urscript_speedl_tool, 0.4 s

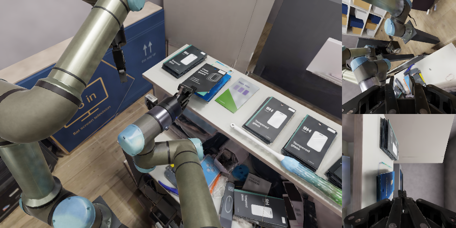R 76 512 482, 61 14 78, 9 -99 10, 3. L -168 476 502, 19 68 -70, -18 73 66, 35. Camera 913, 0 81 59, 100 0 0

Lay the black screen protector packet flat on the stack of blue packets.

speedl(in_tool([0.001, 0.000, 0.011, 0.01, -0.03, 0.00]), a=5) # right
rq_move(255) # right
speedl(in_tool([0.007, 0.000, 0.000, -0.02, -0.01, -0.02]), a=5) # left
rq_move(153) # left
